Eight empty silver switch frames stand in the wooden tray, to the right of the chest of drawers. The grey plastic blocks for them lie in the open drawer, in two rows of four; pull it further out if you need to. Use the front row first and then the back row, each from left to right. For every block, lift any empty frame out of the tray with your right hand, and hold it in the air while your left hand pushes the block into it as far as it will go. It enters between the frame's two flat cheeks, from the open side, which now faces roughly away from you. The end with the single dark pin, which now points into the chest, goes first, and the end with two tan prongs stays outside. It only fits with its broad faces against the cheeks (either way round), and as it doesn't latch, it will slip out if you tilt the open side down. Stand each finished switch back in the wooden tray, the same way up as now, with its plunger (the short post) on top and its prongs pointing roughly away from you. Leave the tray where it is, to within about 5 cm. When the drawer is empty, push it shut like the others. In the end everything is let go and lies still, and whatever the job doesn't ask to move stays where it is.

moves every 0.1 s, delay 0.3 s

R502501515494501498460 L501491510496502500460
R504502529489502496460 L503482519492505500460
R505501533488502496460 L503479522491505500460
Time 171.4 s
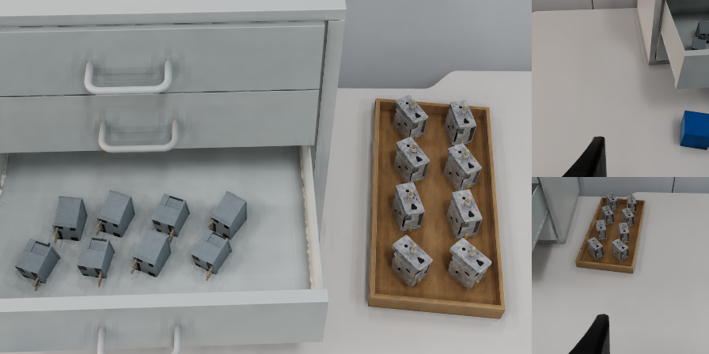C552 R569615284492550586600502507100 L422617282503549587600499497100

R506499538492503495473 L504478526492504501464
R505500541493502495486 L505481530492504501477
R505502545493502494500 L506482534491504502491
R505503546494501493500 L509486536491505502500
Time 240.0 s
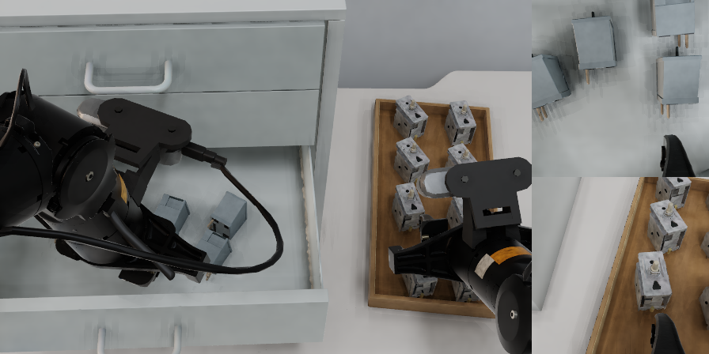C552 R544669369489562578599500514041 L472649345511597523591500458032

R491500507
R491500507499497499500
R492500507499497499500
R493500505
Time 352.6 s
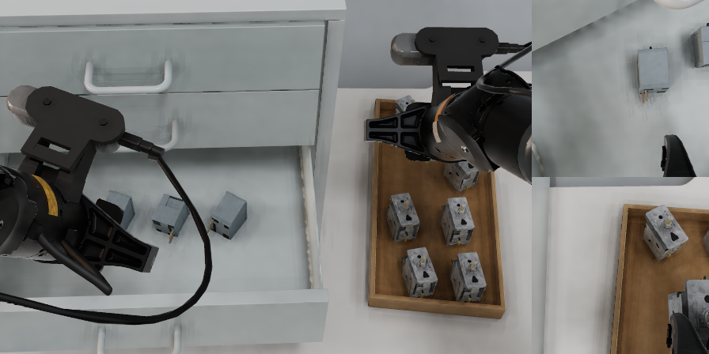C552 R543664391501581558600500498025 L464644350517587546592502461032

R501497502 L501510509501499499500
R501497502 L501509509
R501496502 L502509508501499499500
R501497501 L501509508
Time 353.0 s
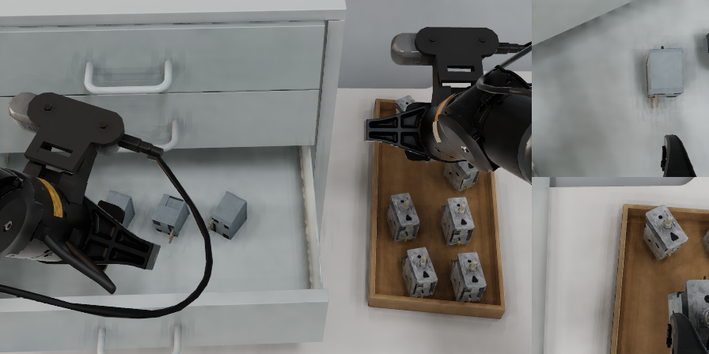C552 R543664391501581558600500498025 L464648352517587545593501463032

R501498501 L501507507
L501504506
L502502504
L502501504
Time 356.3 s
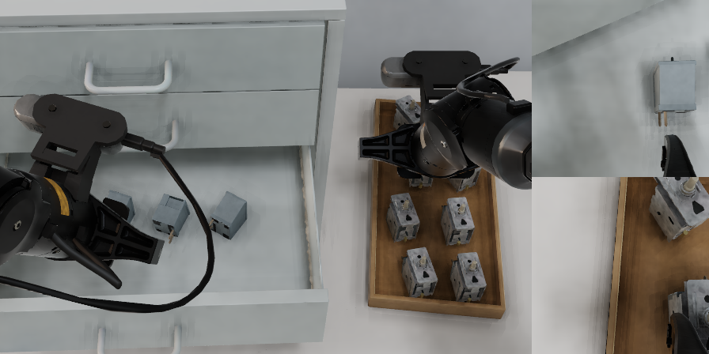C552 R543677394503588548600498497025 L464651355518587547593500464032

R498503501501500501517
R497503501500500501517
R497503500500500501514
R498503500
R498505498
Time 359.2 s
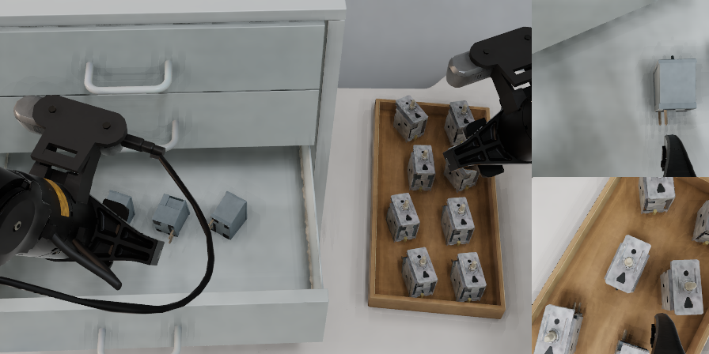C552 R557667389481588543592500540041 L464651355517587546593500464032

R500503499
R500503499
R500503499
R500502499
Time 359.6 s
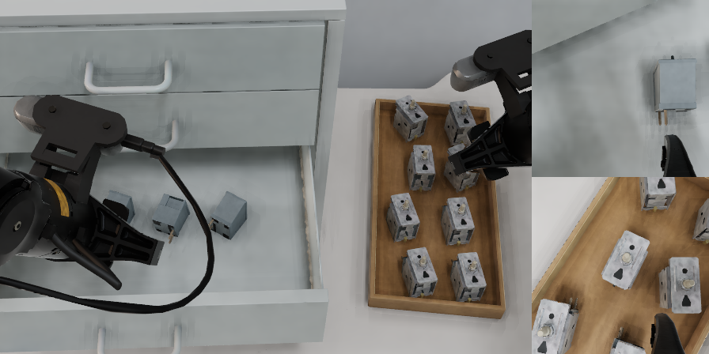C552 R557668389480588543591500542041 L464651355517587546593500464032

R500502499
R500502499
R500502499
R500502499
R500502499
R500502499
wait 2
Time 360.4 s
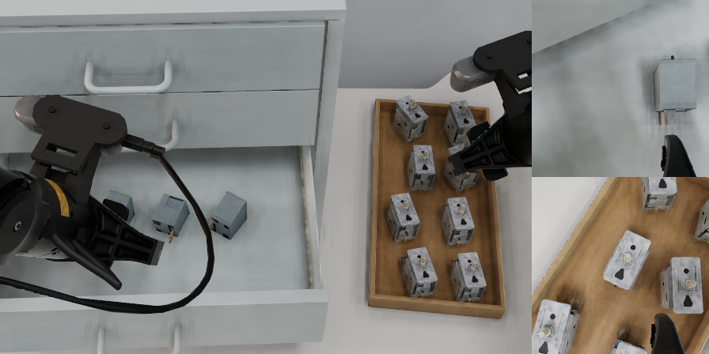C552 R557668389479588542591501542041 L464651355517587546593500464032

hold
R499509504501500501500 L500507505
R498515508502501501500 L500513509
R497516509503501501500 L501514510
R497514509 L501511511
R497510509 L501506511
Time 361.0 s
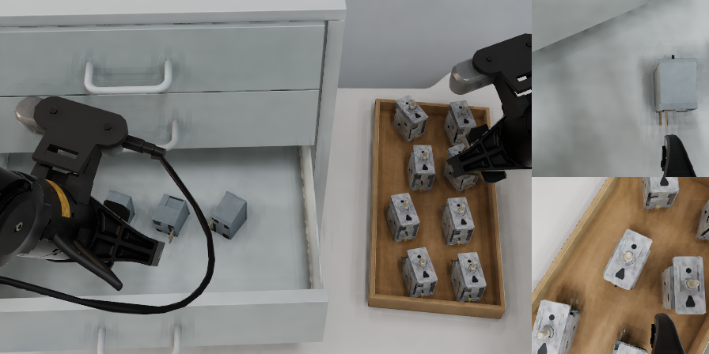C552 R557670389479588543591501542041 L464653355517587546593500464032

R496508508 L501503512
R496504507 L501501510
R496502507 L502500510
R497502507 L502501509
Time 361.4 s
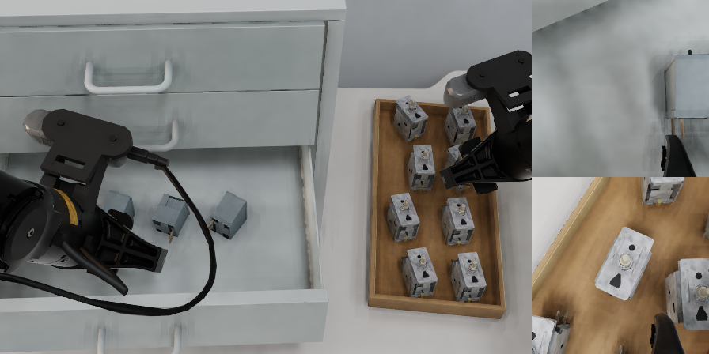C552 R557676390479587544591502541041 L464658356517588545594500465032

R496503507 L501501510
R496504507 L501501509
R496501506 L501499508
R496498505 L502497507
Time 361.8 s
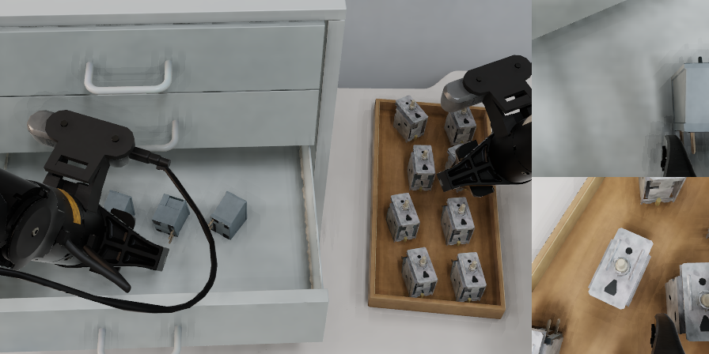C552 R557679392479587544591501540041 L464660358517588545594500465032

R496496504 L502495506
R496495503 L502495505
R496496502 L502495505
R496497502 L502495505
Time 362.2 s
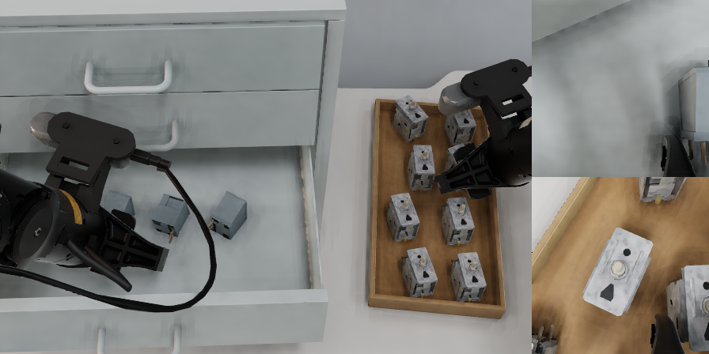C552 R557681393479587544592501540041 L464662359517588545593501465032

R496497502 L502495505
R496497502 L502495505
R497497501 L501495505
R497497501 L501496504
R497498501 L500497502
R498498501 L500498501
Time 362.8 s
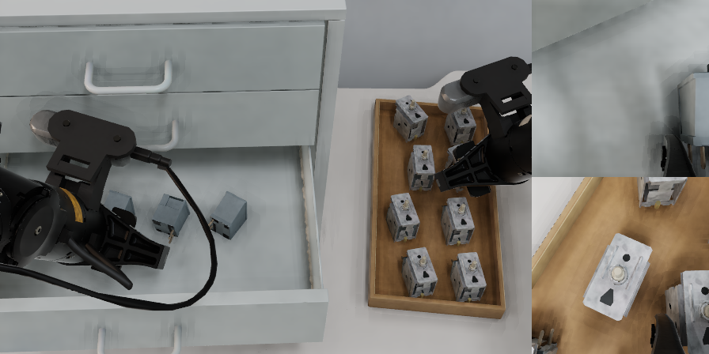C552 R557680393479587544591501540041 L464661360517587545593500464032

R498498501 L500498501
R498498501 L500498501
R498498501 L501498501
R498498501
R498498501 L500498501
R499498501 L500498501
L500498501
L500498501
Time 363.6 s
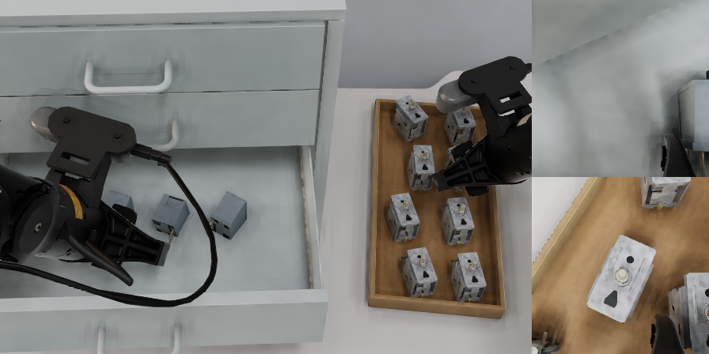C552 R556680393479587545591501541041 L464661360517587546593500464032

L501498501
R500499500501501500460 L500498501501500500468
R500499500500501500460 L500498501501500500468
R500499500500501500474 L500499501500500500481
R500500499500500501475 L500499500500500500481
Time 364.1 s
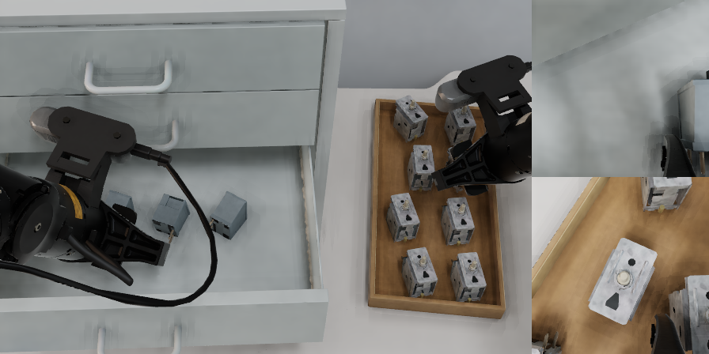C552 R556680393479587545591501541034 L464661360517587546593500464026

R500500499500500500475 L500499501500500500481
R500500499500500500475
R501482497502500501490 L501482489
R501465495505500503490 L502465478
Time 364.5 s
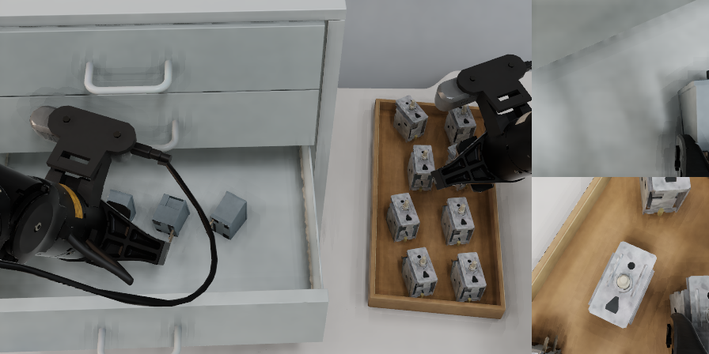C552 R556680394479587545591501541026 L464661360517587546593500464019

R499448490510499503490 L501453470500501501490
R496439486514499502490 L501449464500503502490
R489441477515497499490 L498454467501509506490
R483445470514495496490 L496457471502513509490
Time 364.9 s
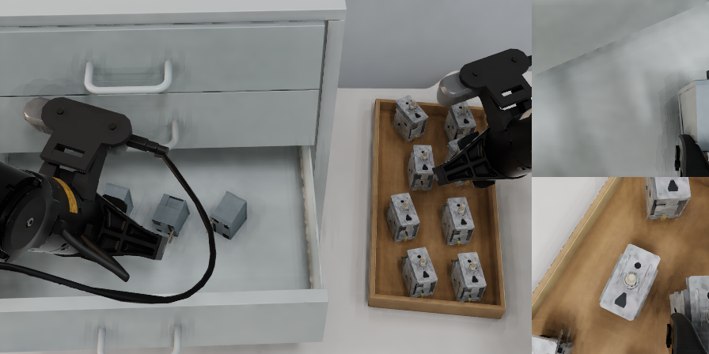C552 R555674392477585547591501541026 L464654358518586547594500465019

R476456468512493494490 L496466478503516511490
R475465469511493494490 L497473484503516511490
R478471471510494494490 L498475488503516510490
R486481480507496496490 L499482492502511507490
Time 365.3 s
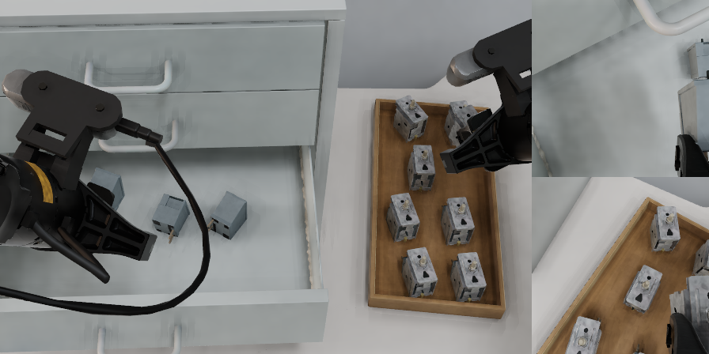C552 R551655385476577559589494545026 L464638350519586548590505457019

R485482480508496496490 L499483492503511507490
R482481477509494495490 L499484491503512507490
R478478472511493494490 L499482490503514508490
R484483480508495496490 L500485492502511507490
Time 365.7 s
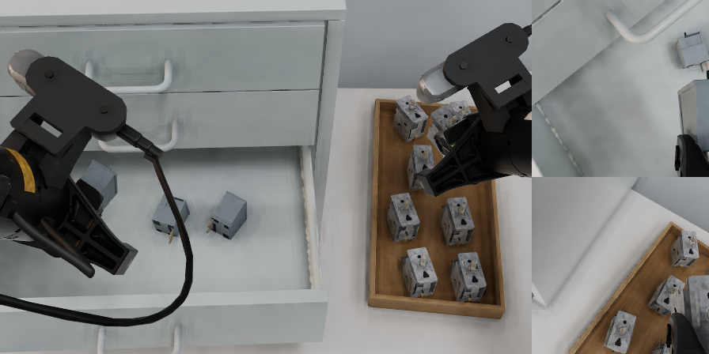C552 R543646377475572565585484550026 L463632347518586548581515444019

R483484481508495497490 L501486492502510506490
R479484478509493496490 L501486492502511506490
R475482473511491495490 L500484491503514508490
R481487480509493496490 L500487492502511506490
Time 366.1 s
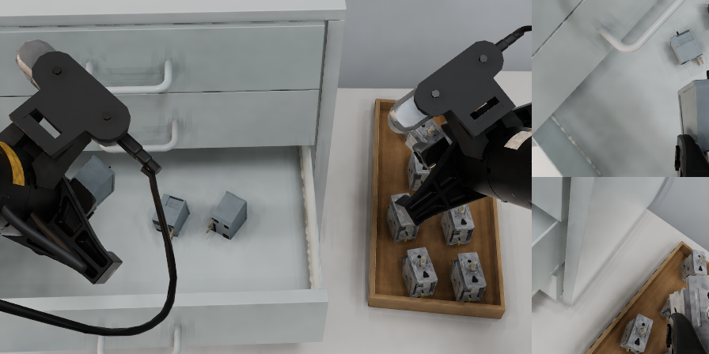C552 R536640370474566570581475554026 L463628345518586549572522434019

R481487481509493496490 L500488492502511506490
R478486479510492496490 L501488492502511506490
R473484475512491496490 L501486491503514508490
R469483473513490496490 L501486491503515508490
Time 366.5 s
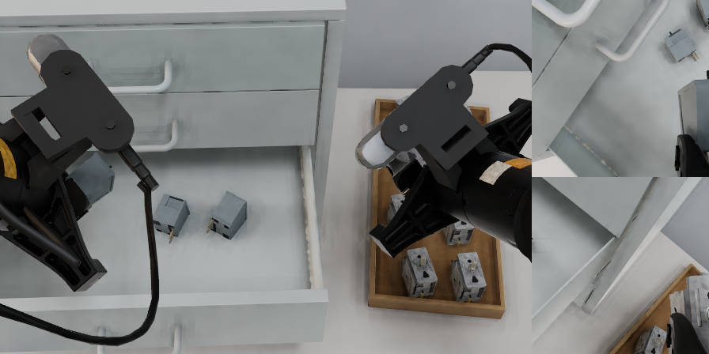C552 R529635363471561574575467557026 L463625344518585549561529426019

R468484474513490497490 L501486491503515508490
R468484474513490498490 L501487491503515508490
R480489483508494499490 L501490493502510506490
R480489483508493499490 L501491493501510506490
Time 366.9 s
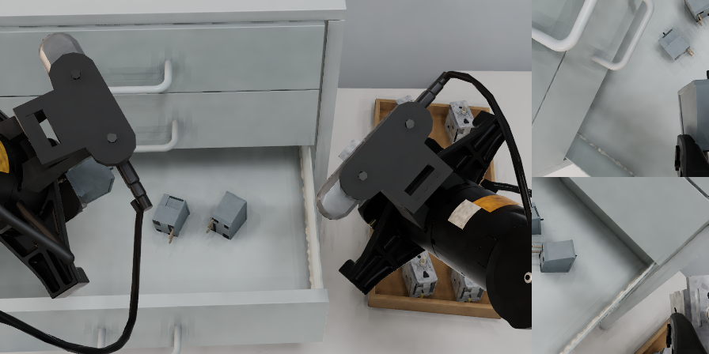C552 R519631355465553577566456561026 L463622343518585549547536420019

R476488480510492499490 L501491492502511506490
R471486476511491499490 L500490492502514508490
R478489482509493499490 L501491493502511505490
R479488482509493499490 L501491493502511505490
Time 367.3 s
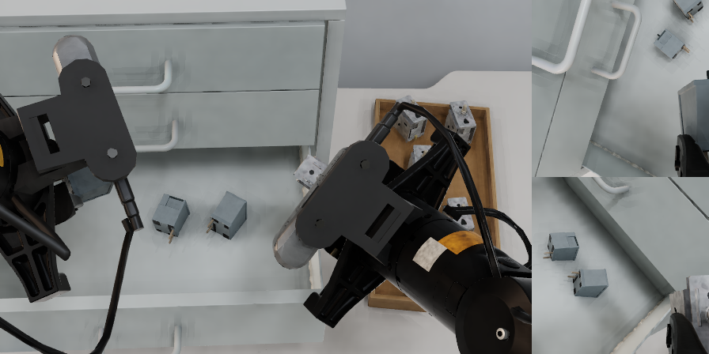C552 R510627349458546578560449562026 L463620342519585549534541415019

R476488479509492500490 L501491493502511506490
R471487474510491501490 L500491492502513507490
R479490481507493501490 L500492493501510505490
R479490480508493500490 L501492493502510506490
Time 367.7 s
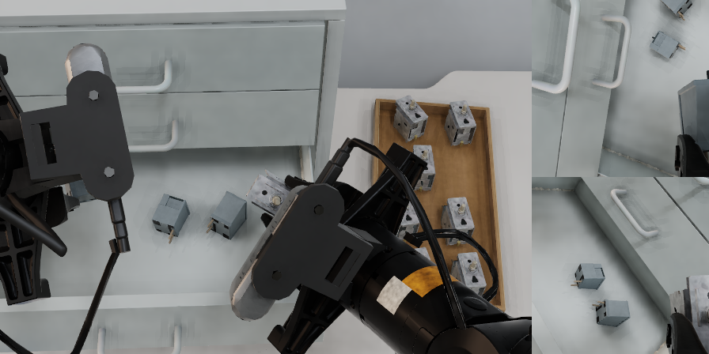C552 R502624343452539578554443562026 L463618341519585549521545413019

R476490477509492500490 L501492493502511506490
R473489474510491500490 L501492493502512507490
R479492480507493500490 L500492494502511506490
R489498490504496500490 L501492493502514507490
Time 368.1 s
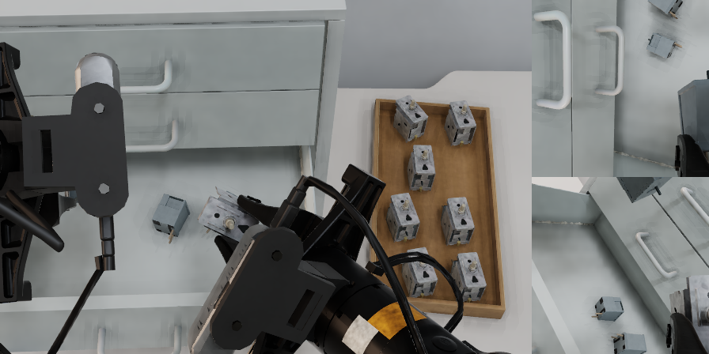C552 R492620335444532576549438561026 L463617340520585548506548412019

R496502496 L501491492503517509490
R499502499 L501490492504521511490
R499502499 L501490492505522512490
R499503499 L501491492504522512490
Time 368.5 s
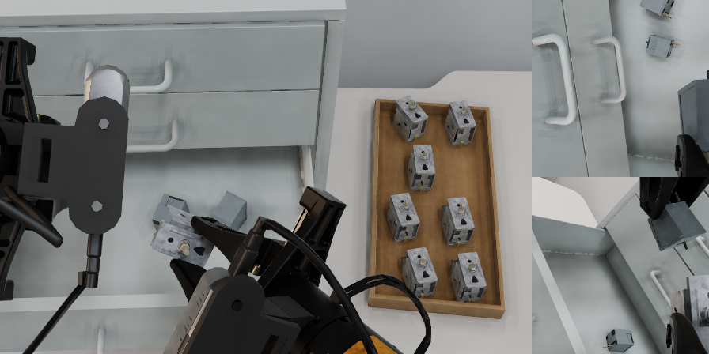C552 R486617330438526574545434560026 L463615340520585548493550414019

R499503499 L502491492504522512490
R500503499 L502492492504523512490
R500503499 L503493492504523511490
R500503499 L504495492504522511490
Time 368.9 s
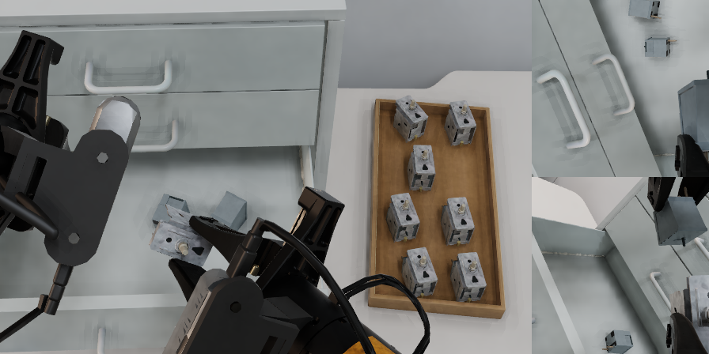C552 R486617330438525574544433560026 L464613339521585548464552423019

R500503499 L506496492504520510490
R500503499 L508499492502514507490
R500503499 L510502493501509504490
R500503500 L510503494500504503490
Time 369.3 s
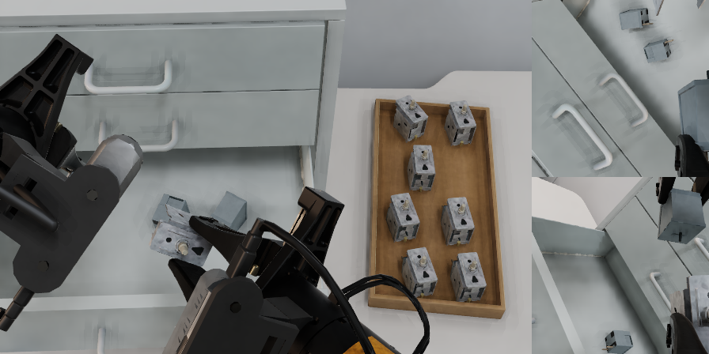C552 R486617330438525574545433560026 L464611338522585547440550438019

R500502500 L509504495499503502490
L508505496
L507506497
L507506498500501502490
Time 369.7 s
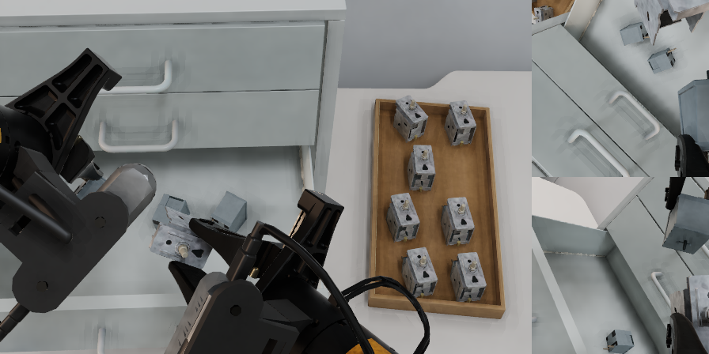C552 R485617329438525574544433560026 L467611337524585547432549446019

L504505499
L502504499
L500504499
L500504499
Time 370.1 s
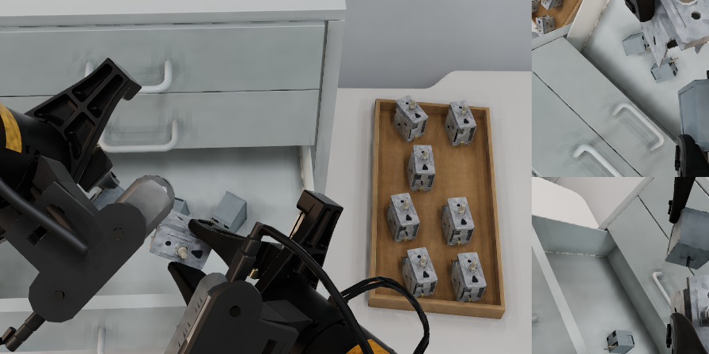C552 R485617329438525574544433560026 L470612336524585546430549447019

L500504499
L500504499
L500504499
L500504499
L500504498
L499503499
L499502499
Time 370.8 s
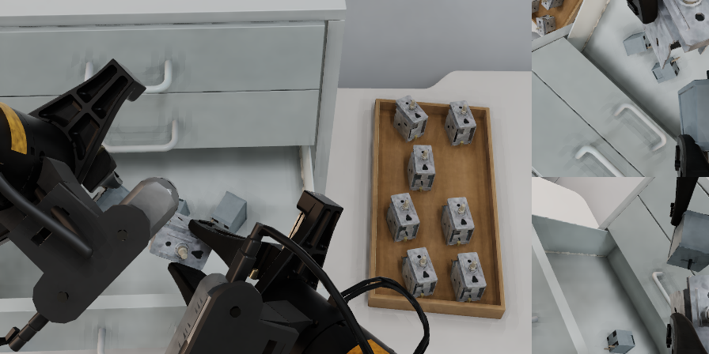C552 R485617329438525574544433560026 L470612336524585546430548448019

L499502499
L499502499
L499502499
L499502499
L499502499
L499502499
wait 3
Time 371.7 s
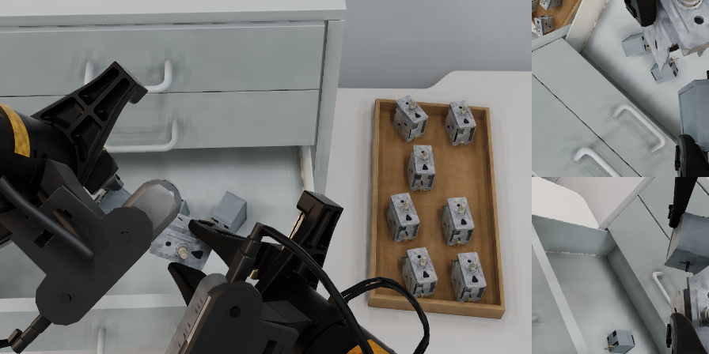C552 R485617329438525574544433560026 L470613336524585546430548447019

hold
L503500499501499501490
L506501499502498503490
L510503499502499502490
L511504500
L509503501
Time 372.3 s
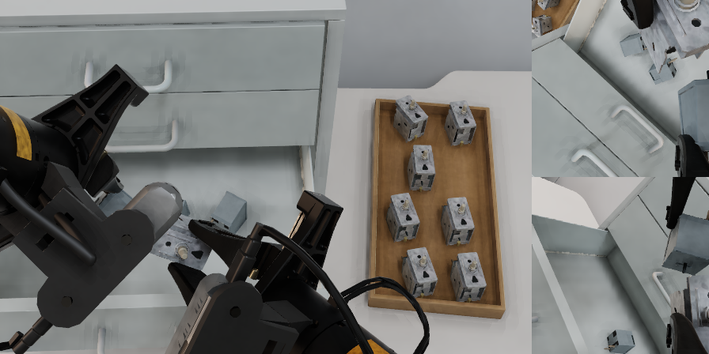C552 R485617329438525574544433560026 L470613336523586547430547447019

L507501502
L505498503501499499490
L505495504
L504495502504495492490
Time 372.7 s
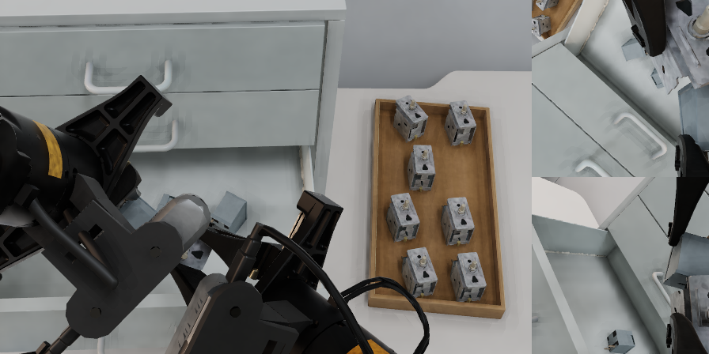C552 R485617329438525574544433560026 L473615335521586547429547447019

L503496501506491485490
L502497499506490483490
L501496499506490484490
R499498500 L502496498505492485490
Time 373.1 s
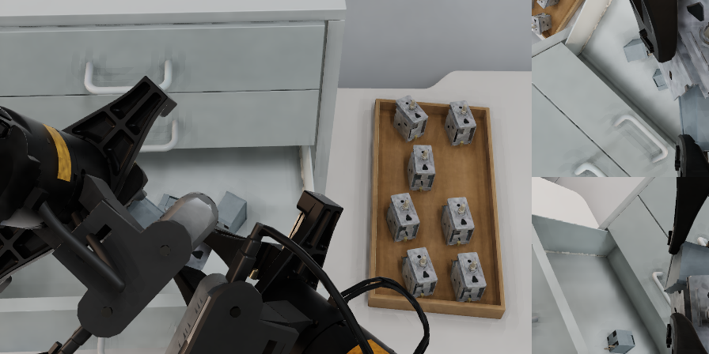C552 R485618329438526574544433560026 L474615336521585549432549445019

R499498500 L502496497504492486490
R499498500 L503495498503495490490
R499497501 L503494499502497493490
R499497501 L504493499502499496490
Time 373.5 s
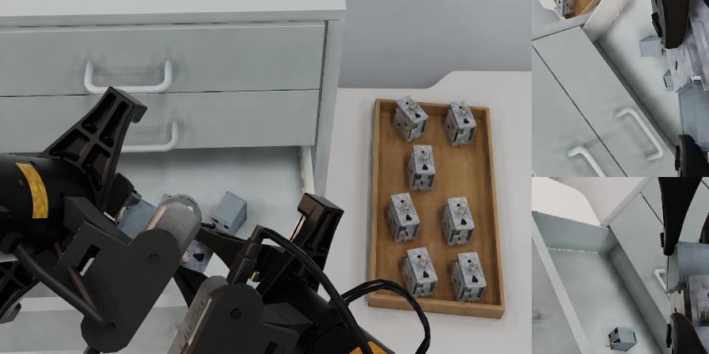C552 R486618329438526574544433560026 L473617335527579555445559442019

R499497501 L504493499502500496490
R499497500 L504493499502500497490
R499497500 L504493499502501497490
R499497501 L504493499502500497490
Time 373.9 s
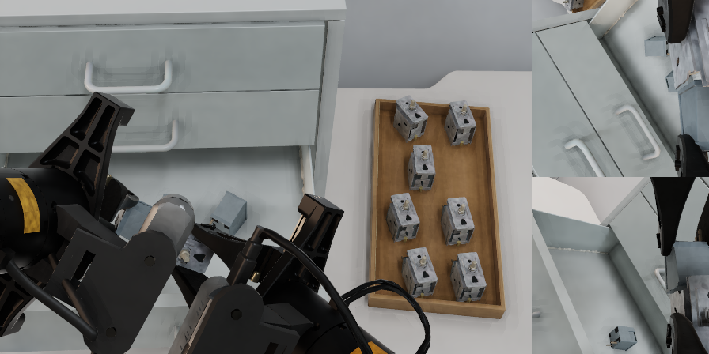C552 R486618329438526574544433560026 L473617335529577557451563440019

R499497501 L504493499502501497490
R499497500 L504493499502501497490
R499497500 L504493499502501497490
R499497500 L504493499502501497490
R499497500 L504493499502501497490
R499497501 L504493499
R499497500 L503492500500504503490
R499497500 L502491501499507508490
R499497500 L501491501498509512490
L500494500496510514490
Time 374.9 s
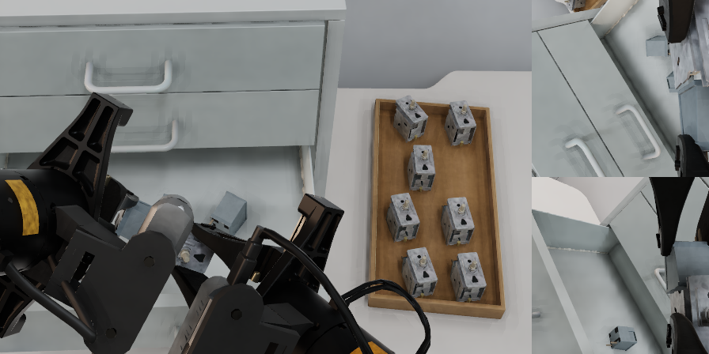C552 R486618329438526574544433560026 L473617335529576558452564440019

L499494499495511514490
L498494499495511515490
L502497499497508510490
L507500498498505505490
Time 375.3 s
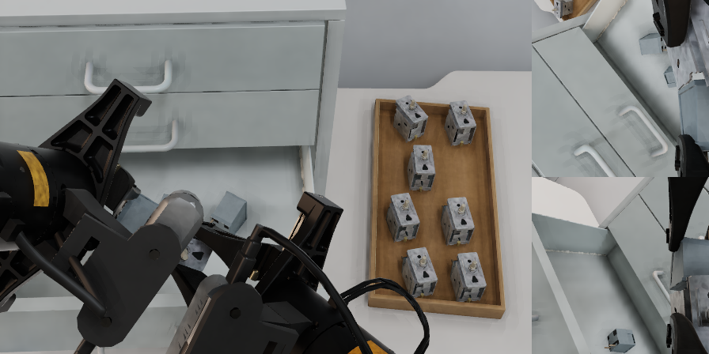C552 R485618329438525574544433560026 L473615336526580554441558443019

L508500499499503502490
L506498501
L505496501500500500490
L505494502500500499490
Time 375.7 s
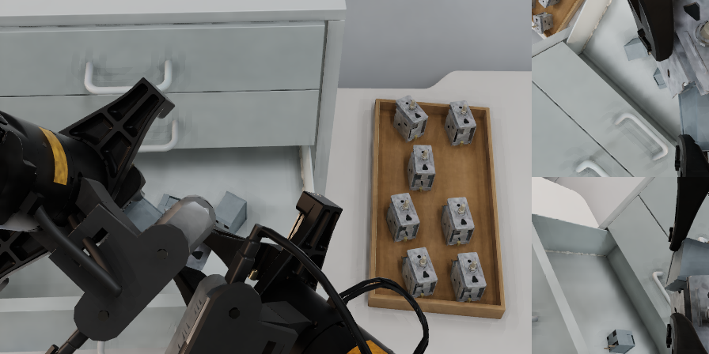C552 R485618329438525574544433560026 L474615335521585549430548446019

L504496500502495492490
L503498498504491486490
L502499498505490484490
L503498498505491484490
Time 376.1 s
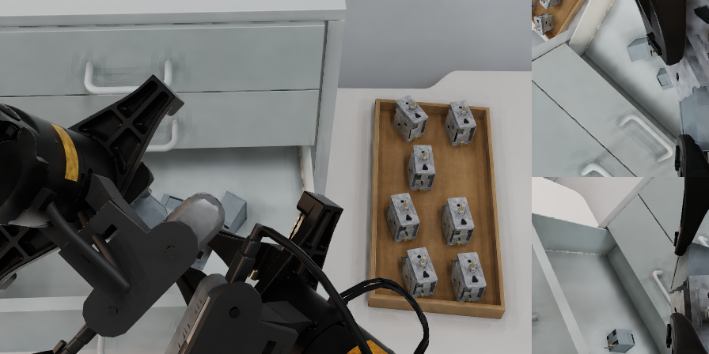C552 R485618329438525574544433560026 L475615336520585549430548446019

L503497497505492485490
L503497496505493486490
L503496497503495490490
L503495498502498494490
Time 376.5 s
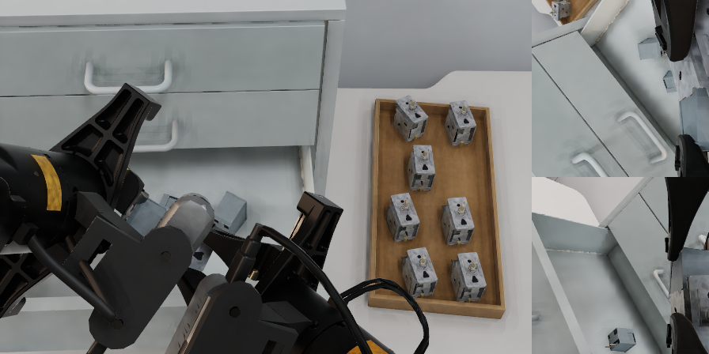C552 R486618329438526574544433560026 L475616335526580554443558442019

L503494499502500496490
L503494499502500497490
L503494499501500497490
L504494499
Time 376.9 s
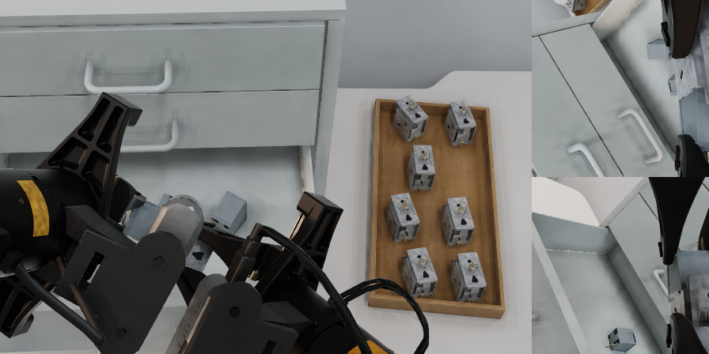C552 R486618329438526574544433560026 L474617335529576558452564440019

L503494499
L503494499
L503494499
L503494499
L503494499
L503495499
L503495499
L503496500
L503497500
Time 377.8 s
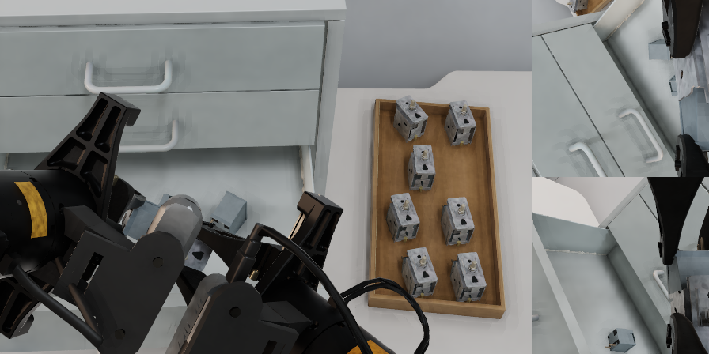C552 R486618329438526574544433560026 L474617335530576558452564440019

L503497500
L503497500
L503497500
L503497500
L502497500
L502497500
L502498500
L502498500
L502498500
L502498500
L502498500
L502498500
L502498500
L502498500
L502498500
L501498500
L501498500
hold
L500497497
L499496494
L499496492501500499490
R500502500 L498499493
R501504500 L497502495
R502505501 L499503496
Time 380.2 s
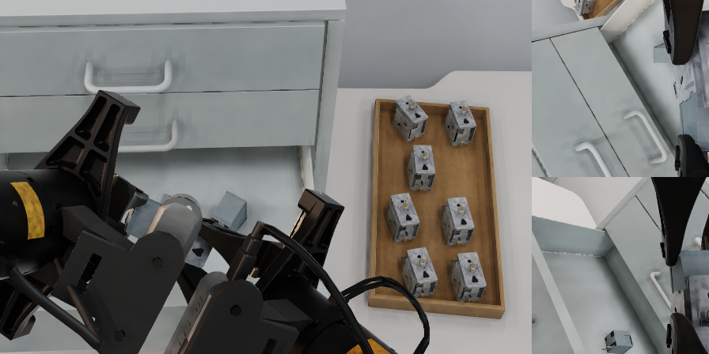C552 R485617329438525574545433559026 L475615334532575558453566441019

R502505502 L501505498498502497490
R502505502 L503506500496505495490
R502505502 L502506500497505496490
R502505502 L504506500497504497490
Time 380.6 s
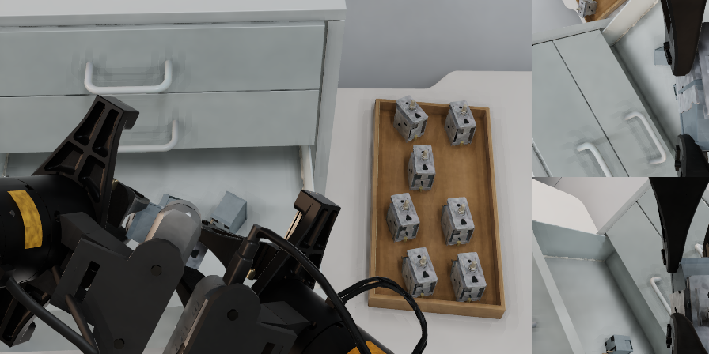C552 R485616329437524574544432559026 L476615333532574559454567441019

R502506502 L506508500497503498490
R502506502 L507509501497503498490
R502507502 L507509502497503498490
R502507501 L505508501497502499490
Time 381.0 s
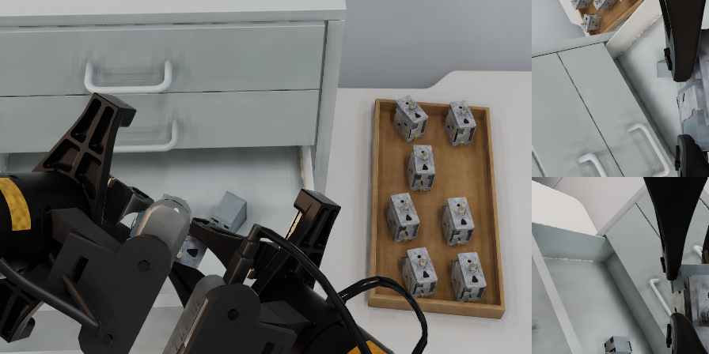C552 R485616329437524574544432559026 L477615333539574555454568442019

R501506500 L503507500497502500490
R500506500 L502507499
R500505500 L502506499
R500505500 L501506498
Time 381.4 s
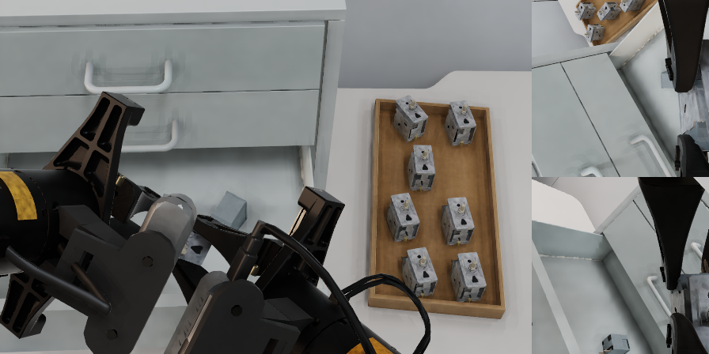C552 R485616329437524574544432559026 L478616334542573554455568442019

R500505500 L501506498
R500505500 L501506498
R500505500 L501506498
R500505500 L501506498
